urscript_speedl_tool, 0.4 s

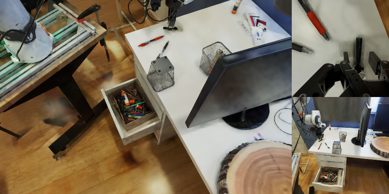R 123 653 736, -2 100 -1, 6 1 100, 40. Camera 681, 1 89 46, 100 -1 0

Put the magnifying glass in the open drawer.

speedl(in_tool([0.002, -0.001, 0.025, 0.00, 0.00, 0.00]), a=5)
rq_move(141)
